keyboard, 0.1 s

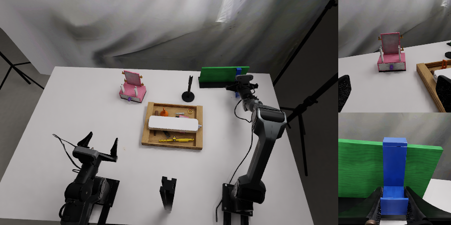R 388 828 701, 1 34 94, 100 -7 2, 23. L -264 716 300, 19 13 97, 97 11 -21, 100. Camera 930, 0 86 51, 100 0 0

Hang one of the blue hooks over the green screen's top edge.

R> d2 w2 i1 j1 x23
